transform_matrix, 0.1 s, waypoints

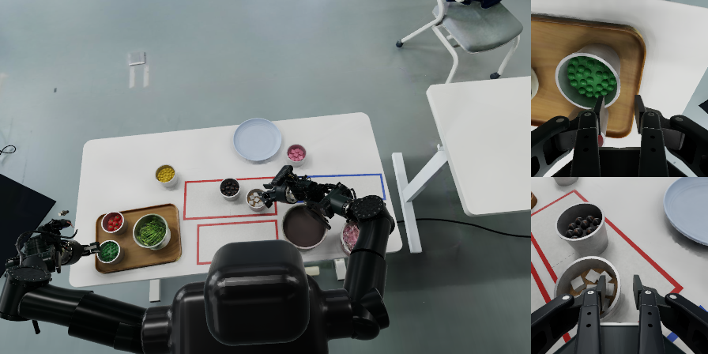R 463 -52 64, 39 59 -70, 76 -63 -11, 35. L 271 540 102, 22 -7 -97, -18 98 -11, 34. Camera -36 -47 1313, 40 -1 -91, -7 -100 -2
right matrix: 0.512 0.765 0.391 0.463 0.494 -0.634 0.595 -0.052 0.703 -0.111 -0.702 0.064; gripper: 0.035
left matrix: -0.958 -0.180 0.224 0.271 -0.201 0.977 -0.070 0.540 -0.206 -0.112 -0.972 0.102; gripper: 0.034

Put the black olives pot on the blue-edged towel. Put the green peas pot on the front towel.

right matrix: 0.513 0.763 0.393 0.463 0.491 -0.636 0.595 -0.052 0.704 -0.112 -0.701 0.083; gripper: 0.036
left matrix: -0.958 -0.181 0.224 0.271 -0.201 0.977 -0.070 0.539 -0.206 -0.112 -0.972 0.103; gripper: 0.036
